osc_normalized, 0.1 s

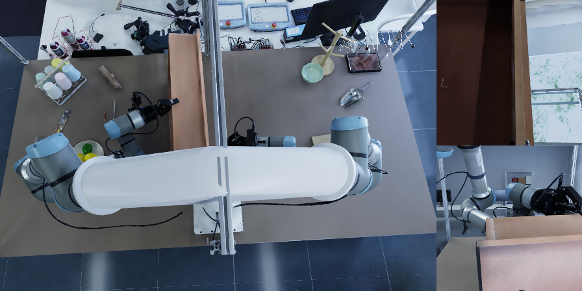R 226 -32 398, 14 96 -24, 99 -14 0, 0. L 437 159 430, 47 -87 -17, 1 -18 98, 11. Camera -170 -5 1633, 31 -1 -95, -6 -100 0

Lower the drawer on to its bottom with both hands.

[-0.001, 0.004, -0.001, 0.000, 0.000, 0.000, 1.00, 0.001, -0.037, 0.001, 0.022, 0.006, 0.000, 1.00]
